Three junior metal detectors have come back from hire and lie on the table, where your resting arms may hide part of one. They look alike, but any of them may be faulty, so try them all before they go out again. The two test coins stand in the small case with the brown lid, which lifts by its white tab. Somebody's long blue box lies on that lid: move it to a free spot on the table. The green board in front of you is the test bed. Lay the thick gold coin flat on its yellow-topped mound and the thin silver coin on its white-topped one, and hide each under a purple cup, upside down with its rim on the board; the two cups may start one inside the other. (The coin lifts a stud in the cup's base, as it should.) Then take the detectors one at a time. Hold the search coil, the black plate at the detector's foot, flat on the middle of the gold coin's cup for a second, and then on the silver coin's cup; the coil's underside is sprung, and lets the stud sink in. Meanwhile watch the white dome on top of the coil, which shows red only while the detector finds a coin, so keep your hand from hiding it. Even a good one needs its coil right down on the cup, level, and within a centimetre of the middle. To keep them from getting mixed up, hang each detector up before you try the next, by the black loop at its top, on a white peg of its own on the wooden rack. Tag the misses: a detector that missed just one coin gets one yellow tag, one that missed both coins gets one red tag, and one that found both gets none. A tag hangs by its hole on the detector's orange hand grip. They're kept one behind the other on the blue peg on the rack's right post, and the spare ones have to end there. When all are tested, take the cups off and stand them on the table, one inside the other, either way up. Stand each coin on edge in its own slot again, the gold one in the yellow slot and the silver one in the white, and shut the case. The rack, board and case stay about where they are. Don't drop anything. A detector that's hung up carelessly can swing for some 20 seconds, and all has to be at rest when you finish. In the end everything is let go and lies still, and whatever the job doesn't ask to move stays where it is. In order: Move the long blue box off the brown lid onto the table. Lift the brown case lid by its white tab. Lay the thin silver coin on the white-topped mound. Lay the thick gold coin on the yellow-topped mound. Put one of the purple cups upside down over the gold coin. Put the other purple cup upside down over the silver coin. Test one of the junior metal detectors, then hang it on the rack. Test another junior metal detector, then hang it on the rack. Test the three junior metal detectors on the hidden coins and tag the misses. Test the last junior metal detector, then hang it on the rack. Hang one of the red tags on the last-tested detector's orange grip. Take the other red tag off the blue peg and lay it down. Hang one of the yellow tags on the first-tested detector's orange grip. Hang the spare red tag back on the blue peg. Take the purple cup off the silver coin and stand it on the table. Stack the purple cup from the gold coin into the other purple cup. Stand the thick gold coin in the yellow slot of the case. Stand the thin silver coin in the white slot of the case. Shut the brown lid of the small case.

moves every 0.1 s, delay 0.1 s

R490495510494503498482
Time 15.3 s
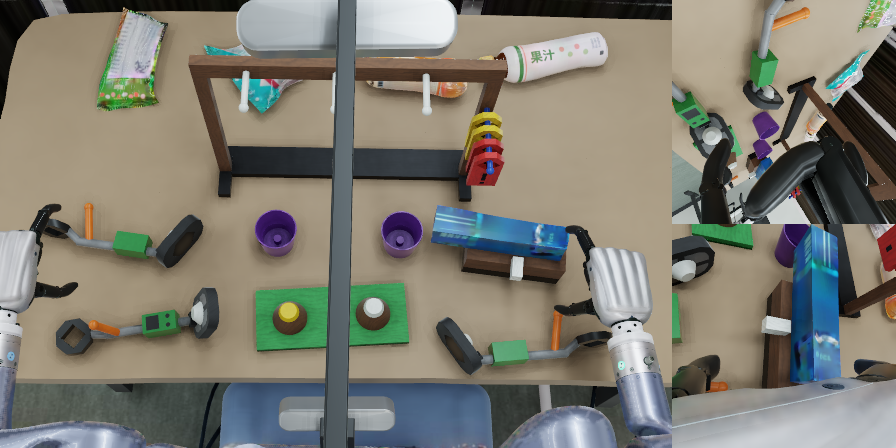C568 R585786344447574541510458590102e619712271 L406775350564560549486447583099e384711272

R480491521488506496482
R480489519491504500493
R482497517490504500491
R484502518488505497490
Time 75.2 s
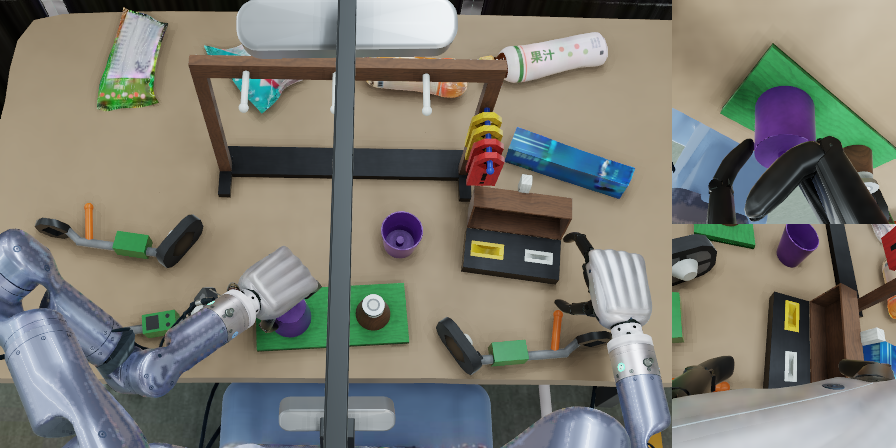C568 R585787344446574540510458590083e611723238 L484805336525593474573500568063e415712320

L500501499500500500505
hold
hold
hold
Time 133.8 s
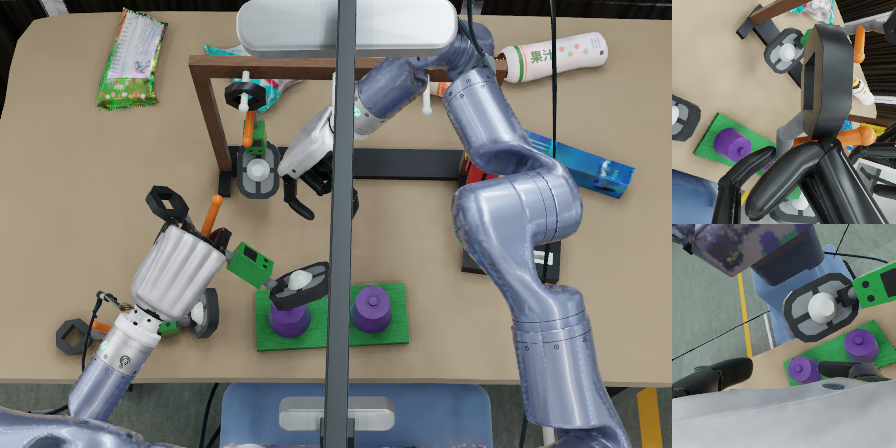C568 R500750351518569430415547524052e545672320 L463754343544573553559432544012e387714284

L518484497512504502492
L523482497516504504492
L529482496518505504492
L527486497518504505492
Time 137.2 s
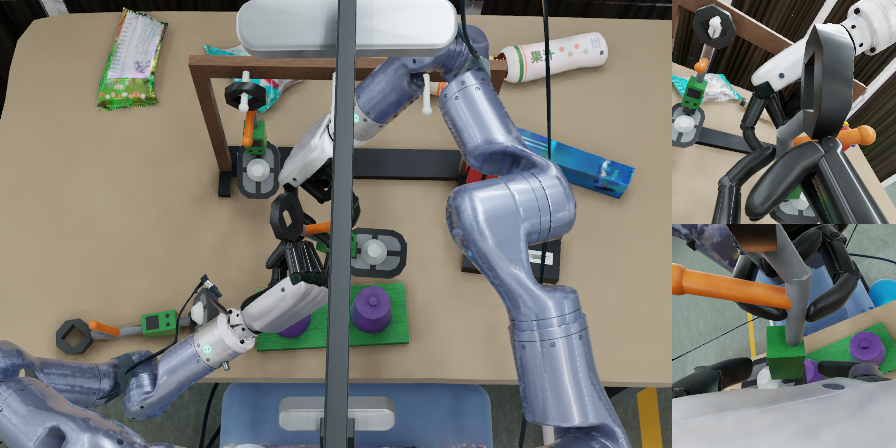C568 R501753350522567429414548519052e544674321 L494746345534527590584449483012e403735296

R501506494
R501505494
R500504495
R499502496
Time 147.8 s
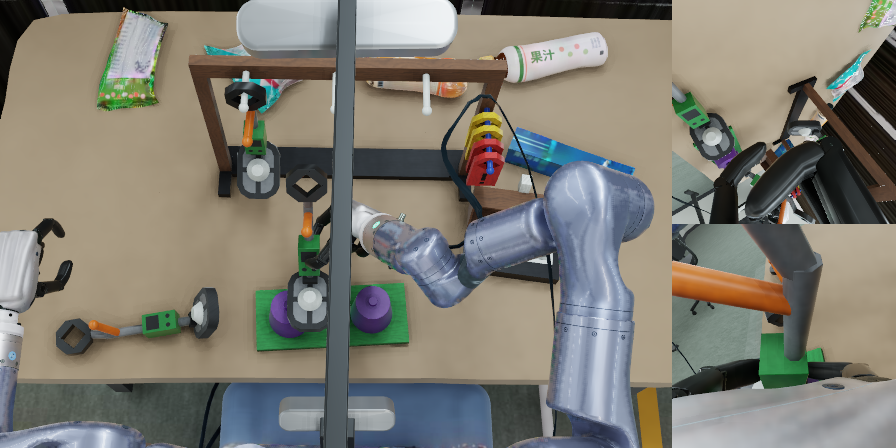C568 R495781349421555473503549587029e566679324 L407776350564560549486447584034e384711270

R525500501500503500490
R530499501500504500490
R534500502500504500490
R526500501500503500490e524501492
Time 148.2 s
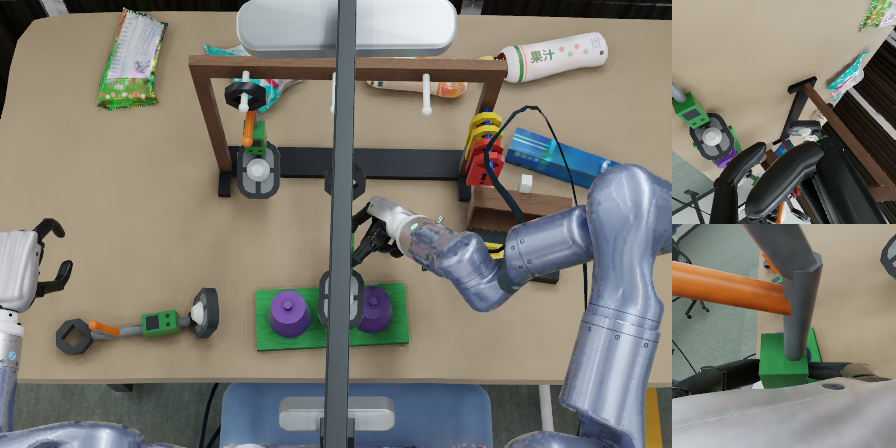C568 R507781350420555477507548587029e575679321 L407776350564560549486447584034e384711270

R520503500
R515504501500502500490
R513505501
R511505500
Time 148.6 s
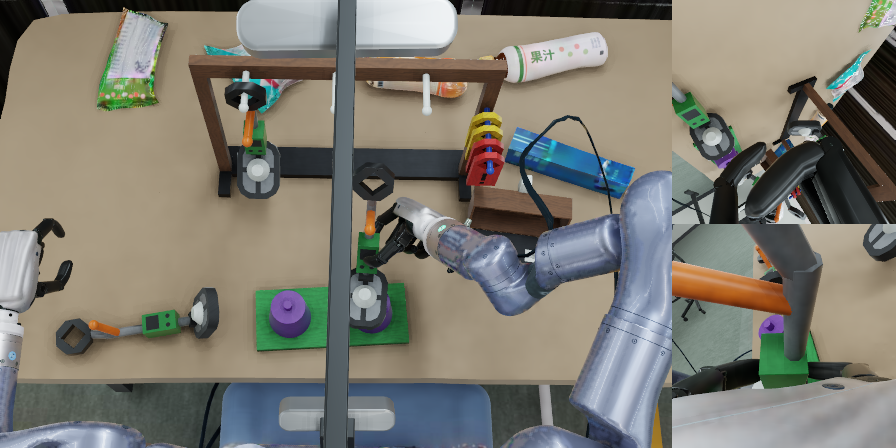C568 R515783350419555479510548587029e583680319 L407776350564560549486447584034e384711270

R510504500
R507503500500501500490
R504504500
R501506499
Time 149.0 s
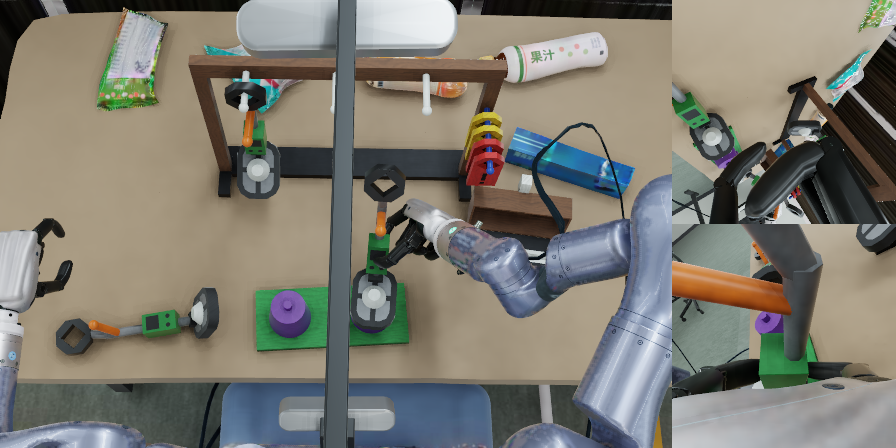C568 R518784351419555480511548587030e585681318 L407776350564560549486447584034e384711270

R500506499
R500506500
R500505500
R500503499
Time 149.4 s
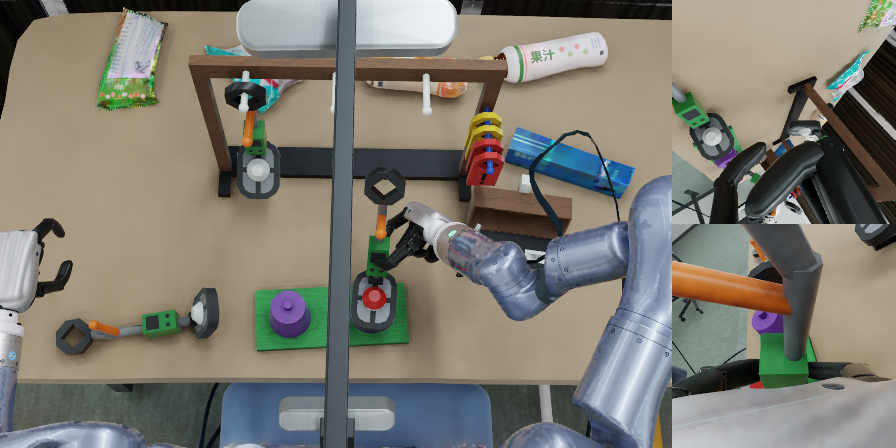C568 R518786350419555480511548587030e586684319 L407776350564560549486447584034e384711270

R501502499
R501502499
R501502499
R501502499
R501502499
R501502499
R501502499
R501502499
R501502499
R501502499
R501502499
R501502499
R501502499
R501502499
R501502499
R501502499
R501502499
R500488501501500500490
R499474503
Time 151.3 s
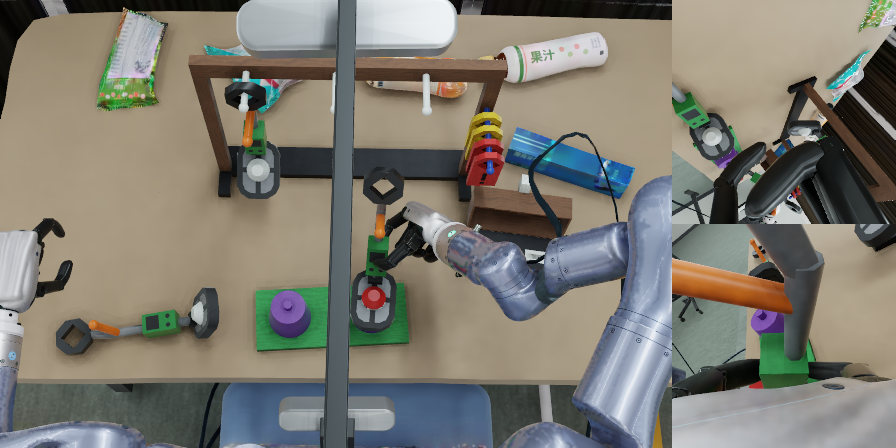C568 R518786351419555480511548587030e585683319 L407776350564560549486447584034e384711270

R491465518508498500490
R484465530514498500490
R483473532516498499490
R484479530515498499490
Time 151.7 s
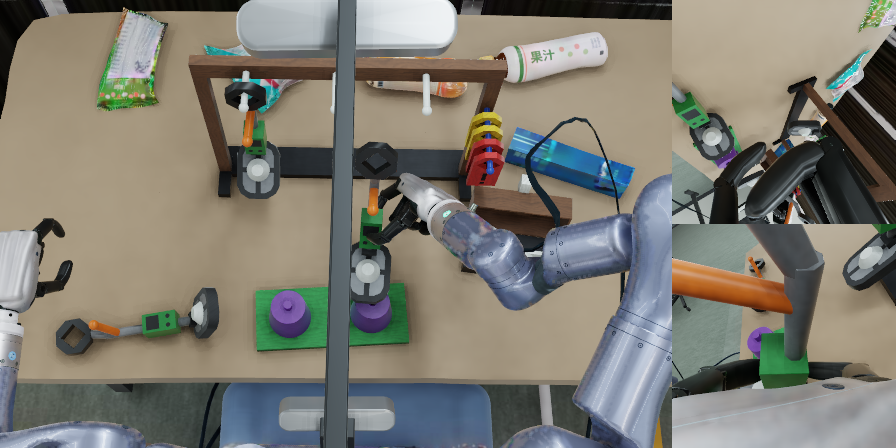C568 R514774359420558486510536593030e583677318 L407776350564560549486447584034e384711270

R487486523510498500490
R486494524511497500490e498519508
R486500526512498500490e498528510
R487502522510499500490
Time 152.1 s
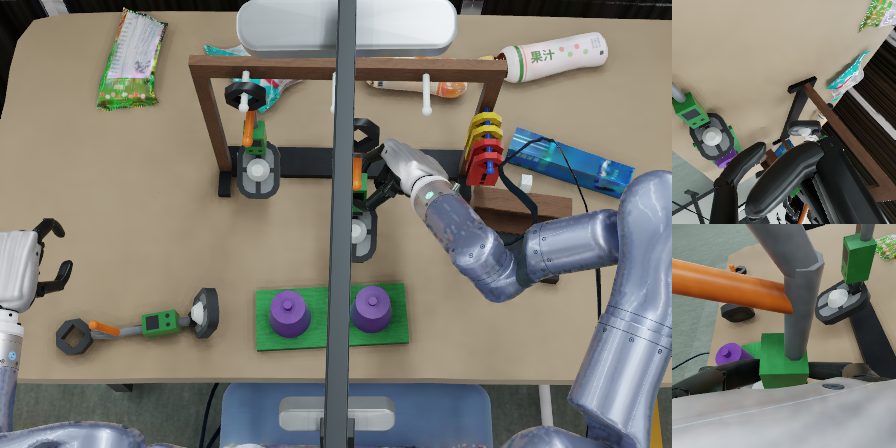C568 R509770369420560494507520598030e581682320 L407776350564560549486447584034e384711270

R490503518508499500490
R492504514507498500490
R494505511506499500490
R496505510504500500490
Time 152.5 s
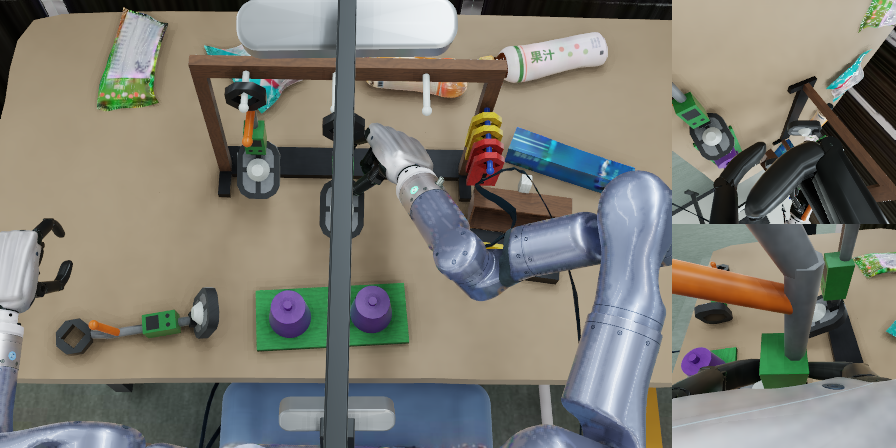C568 R505771377420560499505508600030e579690323 L407776350564560549486447584034e384711270

R497504507503499500490e501515501
R498503506503499500490e503513500
R496501506503500500490
R496500506
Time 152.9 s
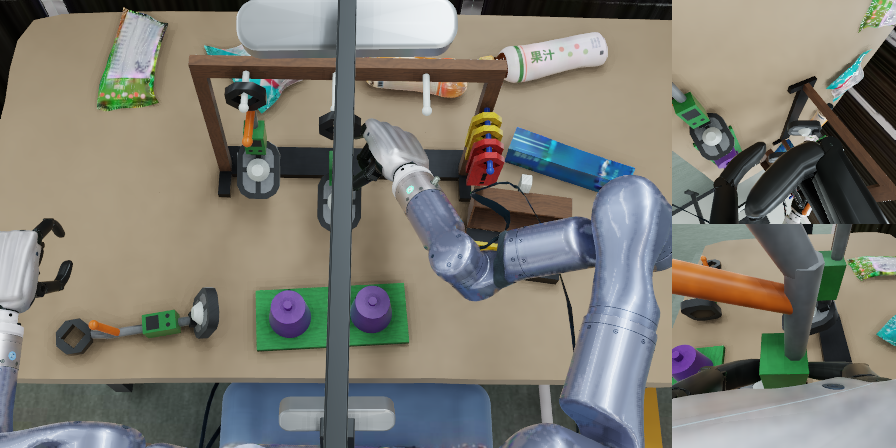C568 R504773380421561502505504600030e579695324 L407776350564560549486447584034e384711270

R496501505503499500490
R497501504e501509500
R499502502
hold
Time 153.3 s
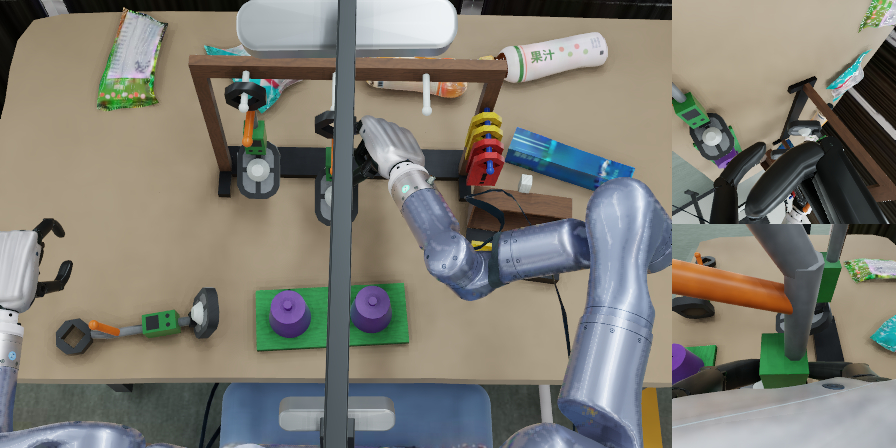C568 R503774381421561503504501600030e578698324 L407776350564560549486447584034e384711270

hold
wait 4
R500500511
R500500521
R500500517
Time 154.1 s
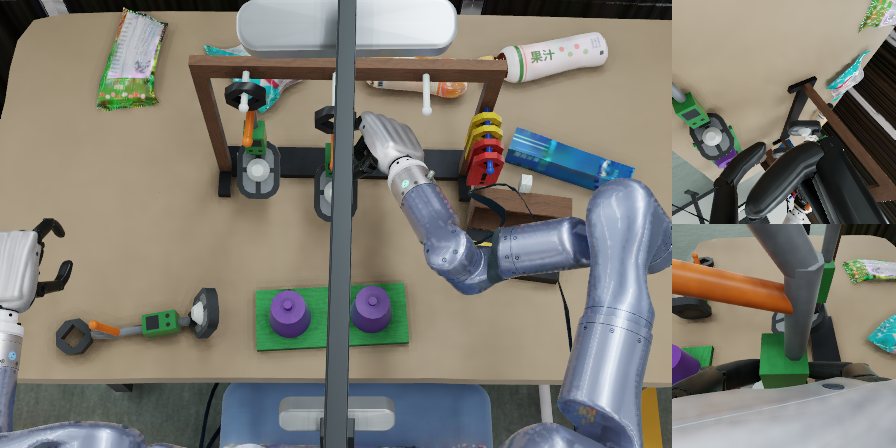C568 R503774385421561503504501600030e578698325 L407776350564560549486447584034e384711270

R498501512
R498501513
R500500515
R499501511e501508500
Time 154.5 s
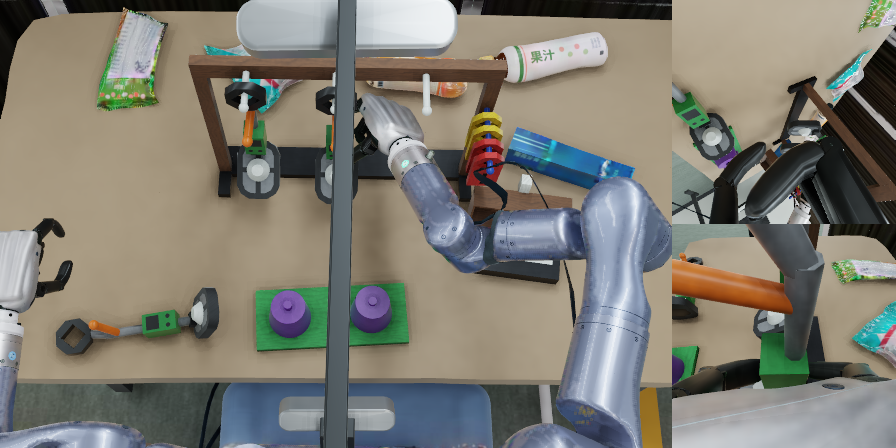C568 R503774391421561503504500600030e577698325 L407776350564560549486447584034e384711270

R499501505e502509499
R499503502
R500506501
R500506501
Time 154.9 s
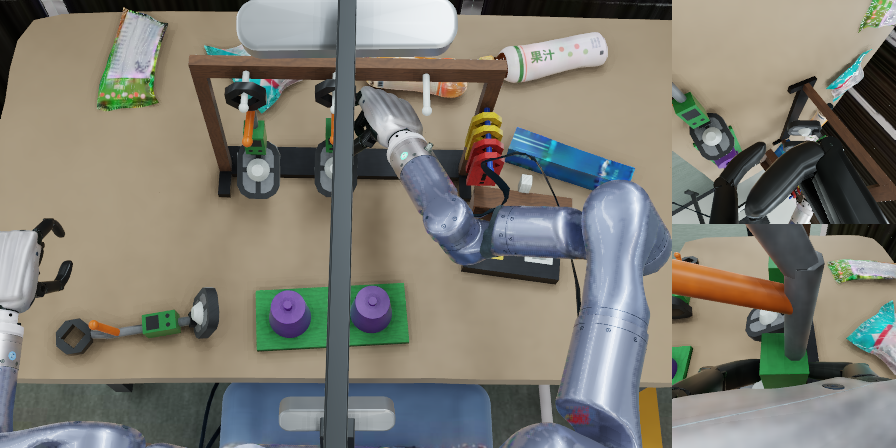C568 R503774393421561503504500600030e578701325 L407776350564560549486447584034e384711270

R501506501
R501507501
R500507500
R500505500e502509499
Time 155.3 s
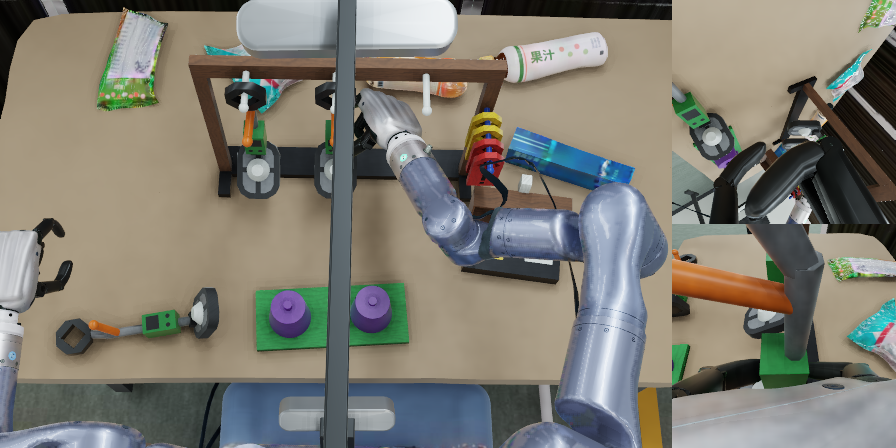C568 R503777394421561503504500600030e577703325 L407776350564560549486447584034e384711270

R501503500e502507499
R500502498
R500502498
R500502498
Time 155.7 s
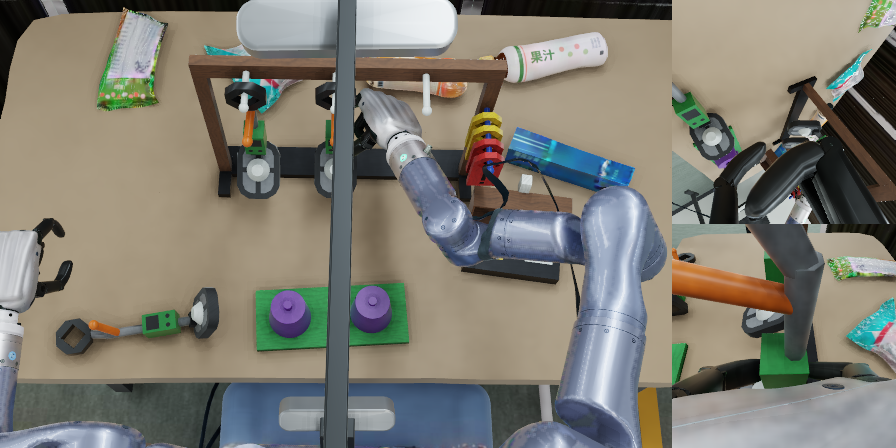C568 R503777394421561503504500600030e578705325 L407776350564560549486447584034e384711270

R500502498
R500502499
R500502499
R500502499
R500502499500501500529
R501502499500501500529
R500502499500500500518
R501499501500500500505
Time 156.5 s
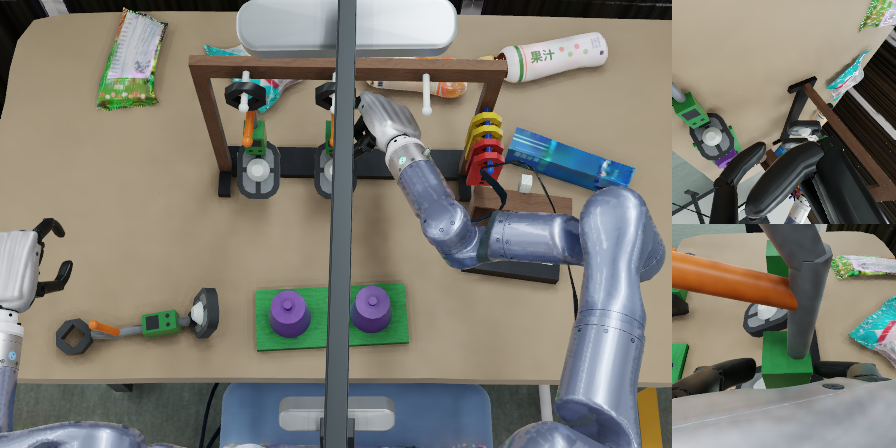C568 R503778393421561503505501600047e578705325 L407776350564560549486447584034e384711270

R501499501
hold
hold
hold
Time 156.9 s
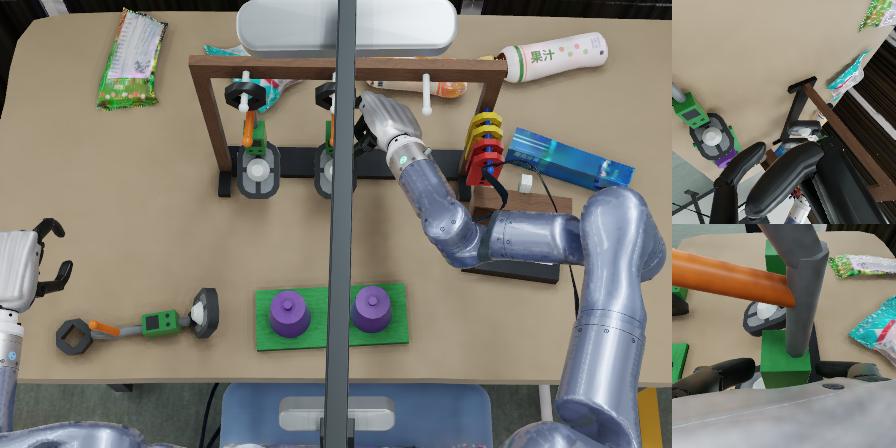C568 R503778394421561503505501600048e579704324 L407776350564560549486447584034e384711270

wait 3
R510492500 L508511494494499501506
R520484499 L516522488489499502506
R521486500 L516521489490500501505
R515498487500500498500 L515520490490500501507
R513508473499498497500e521509490 L518524488487499502507
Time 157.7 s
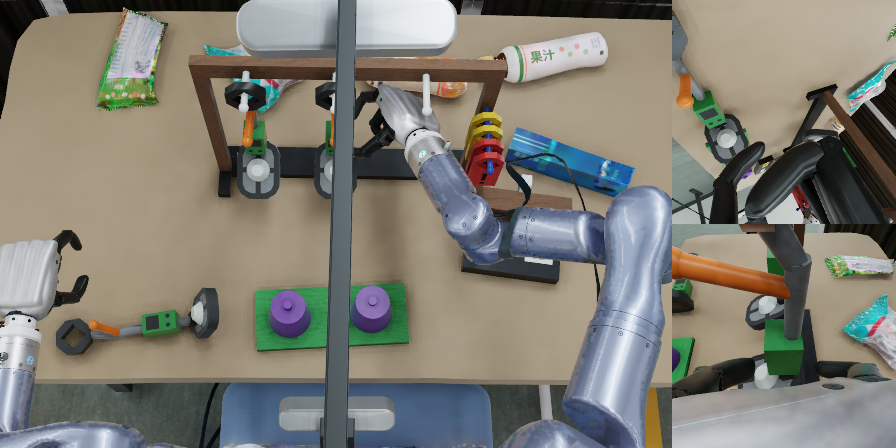C568 R509773393421561504505500600048e584701322 L411783346562567542487456589037e384711270

R512509475499499497500e520514489 L517521489489499501505
R511509477499500498500 L515518490490499500507
R508512472499499497500 L516521489489499501507
R509514469498500499500 L519522488489500500505
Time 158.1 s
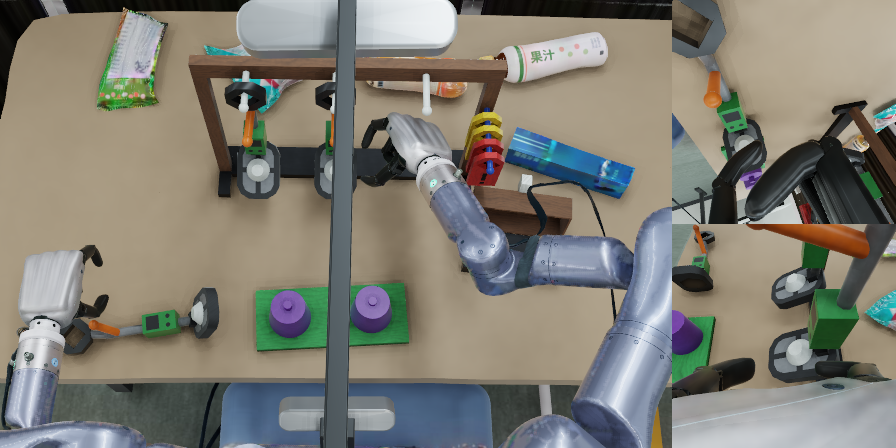C568 R514777382426567501501500600048e592709316 L417791342558575532487470595042e384711272

R510512470498501499500 L519522488489500500507
R512511471499502500500 L518523488488499501507
R511511473500501500500e480596419 L519522488489499500505
R514509475500504502500e459585411 L520522488489499500507
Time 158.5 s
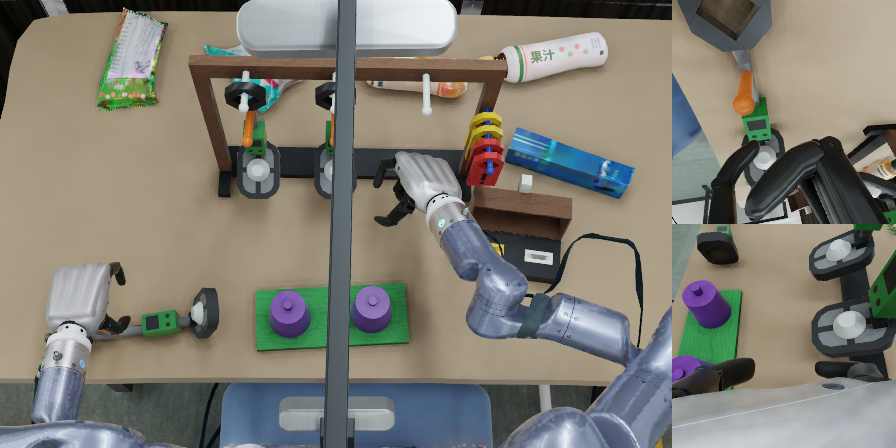C568 R519784369431573497497501600048e596737297 L424800337556580520486485598047e385714275

R519508475500504502500 L521524487488499501507
R517506480500504501500e478522449 L519520490489499500506
R521507481503502498500e486511453 L511509496495500499500
R523504481504502500500 L504502500
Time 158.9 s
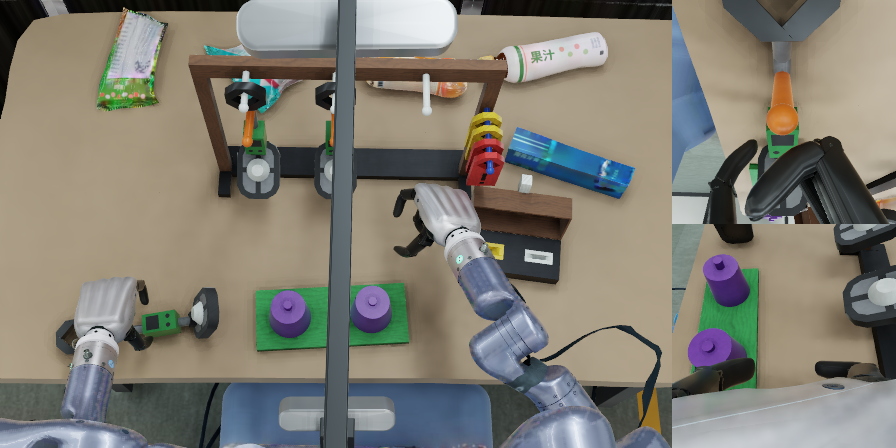C568 R526787359433574500499500600048e585758269 L430808333555583509485499599051e387718279

R523505484503502498500e506496465
R524503487504501497500
R529502488506502498500
R530503489505502498500
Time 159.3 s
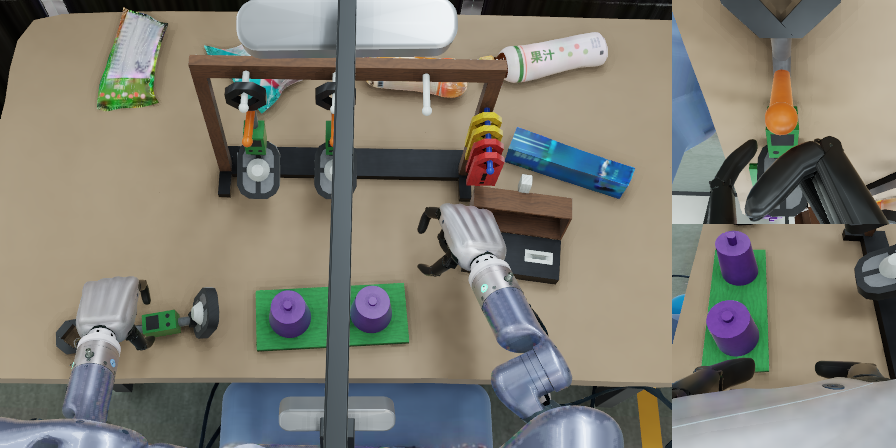C568 R536789353435576506502494600048e585757253 L430808333555583508486499599051e387719279

R530501491506502498500
R533499493507502498500e499487466
R536500493507503498500e497487468
R535497495507504500500
